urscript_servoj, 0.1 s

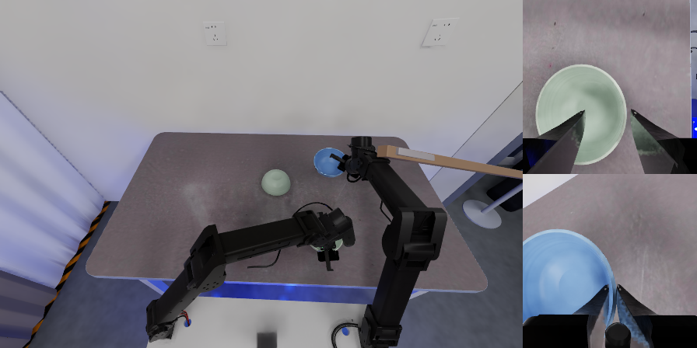R joints 2 114 99 -34 4 30, 540 -299 152, 64 -7 -77, -40 -88 -25, 7. L joints -66 128 114 -45 -4 25, 243 -201 101, 24 -43 -87, -97 -6 -24, 45. Camera -63 8 800, 65 3 -76, 5 -100 0
servoj([0.0321, 1.9846, 1.7359, -0.5949, 0.0766, 0.5159]) # right
rq_move(234) # right
servoj([-1.1512, 2.2419, 1.9907, -0.7876, -0.0633, 0.4428]) # left
rq_move(126) # left

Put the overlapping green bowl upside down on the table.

rq_move(255) # right
servoj([-1.1653, 2.2705, 2.0401, -0.8398, -0.0767, 0.4833]) # left
rq_move(127) # left
